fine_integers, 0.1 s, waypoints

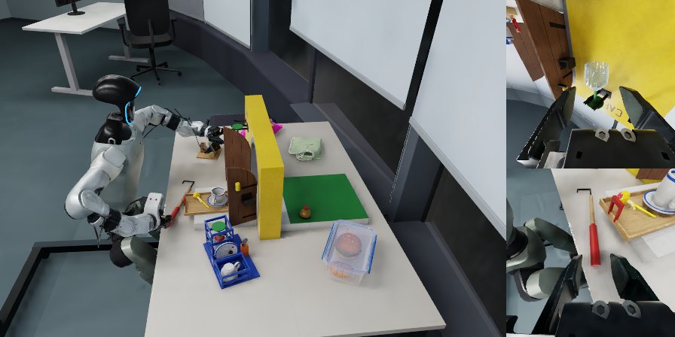R 136 -138 49, 28 78 -56, 95 -32 2, 37. L 367 213 153, 78 -62 4, 62 78 1, 63. Camera 367 -1108 909, 6 82 -57, 100 -8 0
13553,-13782,4877,-19337,-13954,-10419,3713,36701,21258,15328,5204,14656,-5292,6307

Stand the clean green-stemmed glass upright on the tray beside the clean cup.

13529,-13767,4857,-19357,-13889,-10433,3850,38271,19860,15732,5242,14664,-5246,6404
